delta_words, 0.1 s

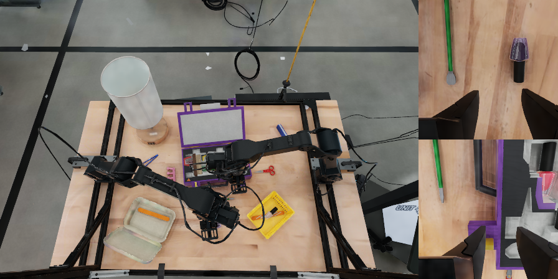R 91 965 283, 0 100 0, -11 0 99, 24. L -14 962 129, 6 100 0, 13 0 -99, 35. Camera 1055, -1 91 41, 100 1 0

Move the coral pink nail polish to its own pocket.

R left 23 away 17 tipaway 0 close 1 L right 11 down 16 near 19 tipaway 0 open 1
